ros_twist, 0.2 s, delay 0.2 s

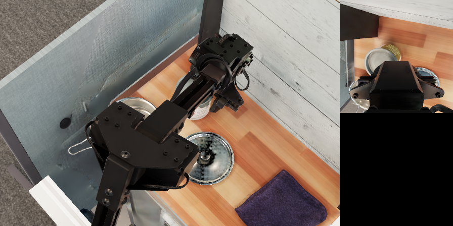R 345 143 64, -7 17 -98, 22 -96 -18, 23. Camera 17 -147 852, 30 35 -89, 76 -65 0

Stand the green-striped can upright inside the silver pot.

twist: {linear: {x: 0.006, y: -0.001, z: 0.005}, angular: {x: 0.00, y: 0.00, z: 0.00}}
gripper: {position: 0.023}
